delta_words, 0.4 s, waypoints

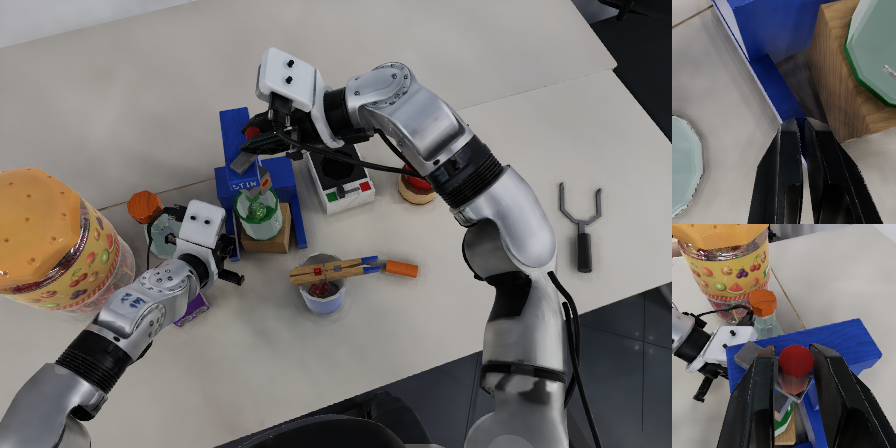R -99 439 297, -90 43 3, 4 2 100, 17. L -166 650 255, 26 67 70, 94 -1 -34, 2. Camera 680, 0 92 40, 100 0 0

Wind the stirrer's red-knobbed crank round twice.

R left 32 up 1 away 1 tipaway 1 tipleft 1 close 15 L down 7 near 4 tipnear 2 close 1
